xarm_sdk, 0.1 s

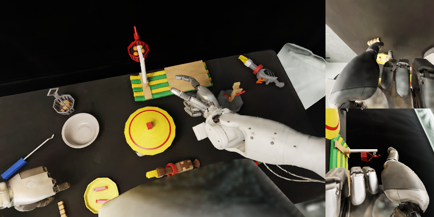R 533 -73 144, 43 90 8, -71 29 64, 95, tips -69 -36 200, -71 -150 200, -28 -75 100, -8 -78 94, 10 -86 82. L 298 342 50, 3 -2 -100, 57 -82 4, 27, tips -46 78 195, -46 114 195, -26 77 97, -6 80 93, 13 86 84. Camera 180 34 788, 41 -8 -91, -20 -98 0
right.set_servo_cartesian([532.7, -73.5, 144.0, 83.2, 50.0, 149.1])
right.set_gripper_position(850)
right.move_thumb(-68.5, -35.9, 199.9)
right.move_index(-71.4, -149.6, 199.8)
right.move_middle(-28.3, -74.7, 99.6)
right.move_ring(-8.4, -78.1, 93.6)
right.move_little(9.9, -85.9, 81.8)
left.set_servo_cartesian([297.6, 341.9, 50.4, 178.0, -0.8, 34.7])
left.set_gripper_position(228)
left.move_thumb(-45.8, 78.1, 194.8)
left.move_index(-45.5, 114.1, 195.3)
left.move_middle(-25.9, 77.2, 97.3)
left.move_ring(-5.6, 79.5, 93.1)
left.move_little(13.2, 86.3, 83.9)

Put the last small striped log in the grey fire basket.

left.set_servo_cartesian([268.8, 343.4, 43.4, 179.6, 0.0, 28.2])
left.set_gripper_position(240)
